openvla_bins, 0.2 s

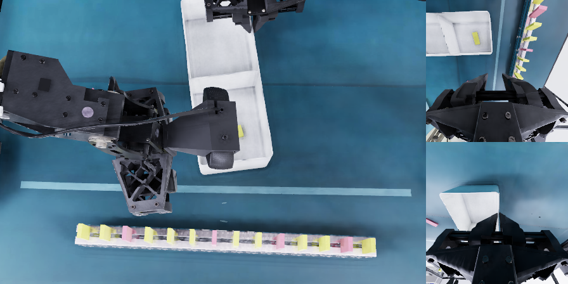R 66 -198 816, 2 27 96, 99 -11 1, 2. L -68 30 663, 17 26 95, 9 96 -28, 38. Camera 798, -1 -27 -96

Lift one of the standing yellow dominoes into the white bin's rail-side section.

128 128 128 128 128 128 0 94 153 116 130 141 136 146
